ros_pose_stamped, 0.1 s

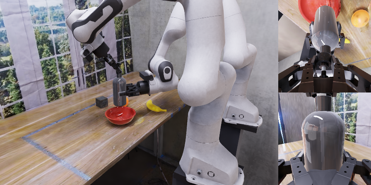R 498 103 166, 61 79 -6, 79 -61 -1, 65. L 496 105 286, -38 -47 -79, 79 -62 -1, 28. Camera -187 913 569, 53 -77 -36, -82 -57 0
right_pose: {position: {x: 0.4975, y: 0.1026, z: 0.1660}, orientation: {x: -0.655, y: -0.319, z: -0.614, w: 0.304}}
right_gripper: {position: 0.0649}
left_pose: {position: {x: 0.4964, y: 0.1046, z: 0.2858}, orientation: {x: 0.850, y: 0.417, z: -0.291, w: 0.135}}
left_gripper: {position: 0.0285}

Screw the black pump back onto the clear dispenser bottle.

right_pose: {position: {x: 0.5011, y: 0.1051, z: 0.1719}, orientation: {x: -0.649, y: -0.317, z: -0.621, w: 0.305}}
right_gripper: {position: 0.0251}
left_pose: {position: {x: 0.5006, y: 0.1030, z: 0.2705}, orientation: {x: 0.846, y: 0.420, z: -0.299, w: 0.138}}
left_gripper: {position: 0.0003}
